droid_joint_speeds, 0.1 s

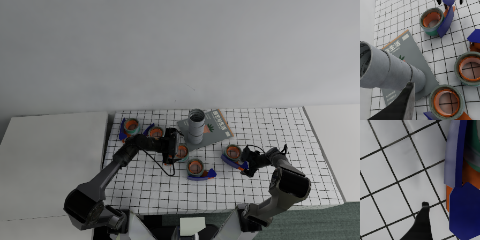R joints -26 95 -38 29 41 -109, 244 -326 43, 14 29 -95, 88 -47 -1, 72. L joints -31 83 -64 -47 46 102, 267 16 254, 23 -72 -66, -90 10 -43, 97. Camera -95 20 1066, 52 -1 -85, -1 -100 0

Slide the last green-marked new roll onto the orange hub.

[-0.13, -0.41, -0.30, -0.26, 0.67, 0.27, 0.26, 0.00, 0.00, 0.00, 0.00, 0.00, 0.00, 0.00]
